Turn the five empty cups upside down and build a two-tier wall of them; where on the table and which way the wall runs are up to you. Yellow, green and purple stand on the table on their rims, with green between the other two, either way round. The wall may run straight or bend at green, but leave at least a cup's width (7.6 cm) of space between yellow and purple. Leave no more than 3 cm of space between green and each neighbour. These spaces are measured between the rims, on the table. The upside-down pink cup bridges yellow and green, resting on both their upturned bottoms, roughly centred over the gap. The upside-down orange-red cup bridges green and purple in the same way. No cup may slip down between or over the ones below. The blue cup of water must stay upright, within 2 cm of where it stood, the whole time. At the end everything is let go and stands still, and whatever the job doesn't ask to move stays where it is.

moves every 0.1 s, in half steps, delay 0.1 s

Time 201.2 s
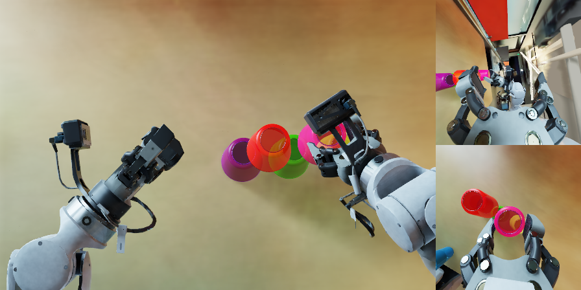C578 R546752312466575556582495556062e618714214 L484712307568486572497401484107e445733177

R500524498
R500518498
R500514498
R500506498
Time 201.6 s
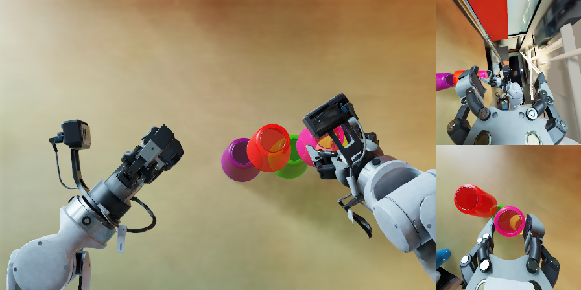C578 R546756312466576556582496556062e617714214 L484712307568486572497401484107e445733177

hold
hold
hold
R500502500500500500523
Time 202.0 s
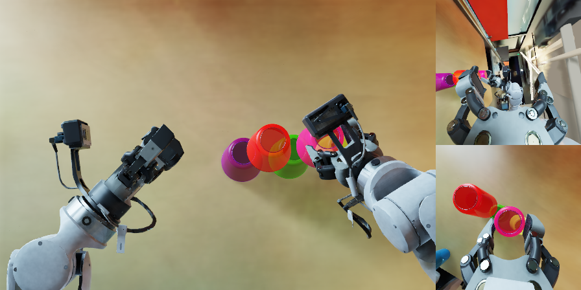C578 R546756312466576556582496556062e617714213 L484712307568486572497401484107e445733177

R500500500500500500523
R508468492502502500520
R517434489502502500505
R558412493506508500500
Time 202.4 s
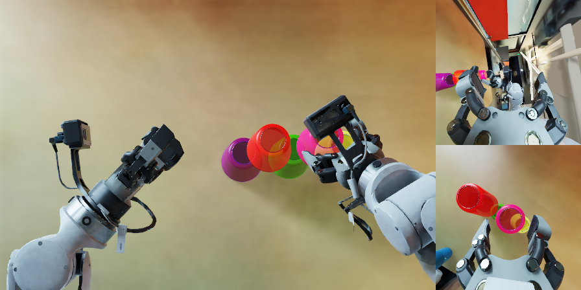C578 R547753310466576556583496556083e619713212 L484712307568486572497401484107e445733177

R598410499510516501500
R602442504510516499500
R580470502506512498500
R542494498502506500500
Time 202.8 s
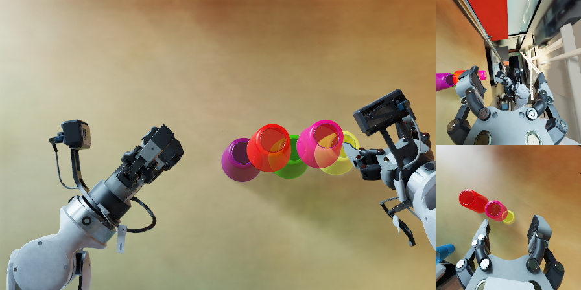C578 R564738310470572563588495547084e627703206 L484712307568486572497401484107e445733177

R516496499
hold
R500496502
hold
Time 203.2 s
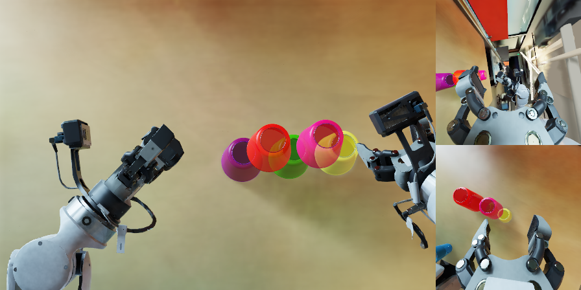C578 R566738310471571564588495547084e629701203 L484712307568486572497401484107e445733177

hold
hold
hold
hold
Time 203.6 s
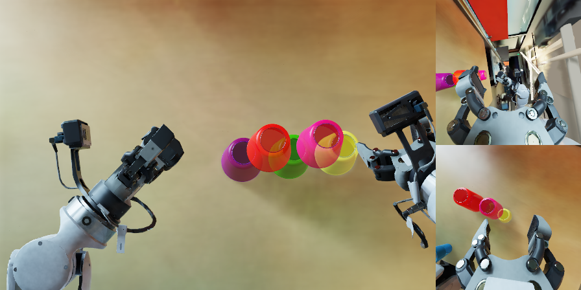C578 R566738310471571564588494547084e629701203 L484712307568486572497401484107e445733177

hold
hold
hold
hold
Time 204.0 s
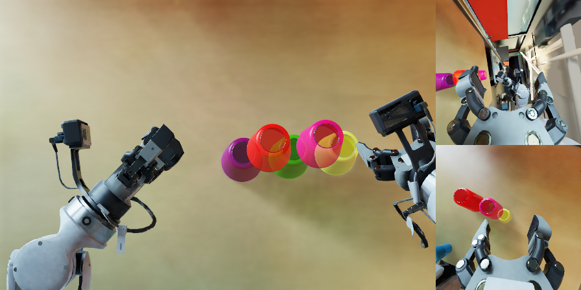C578 R566738310471571564588494547084e629701203 L484712307568486572497401484107e445733177

hold
hold
hold
hold
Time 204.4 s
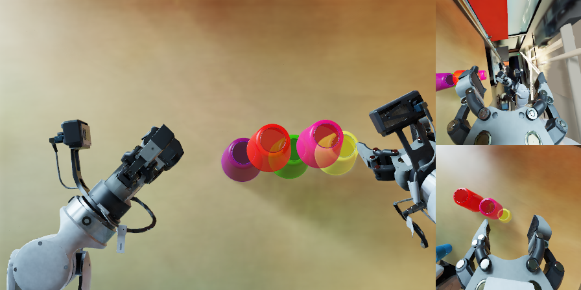C578 R566738310471571564588494547084e629701203 L484712307568486572497401484107e445733177

done
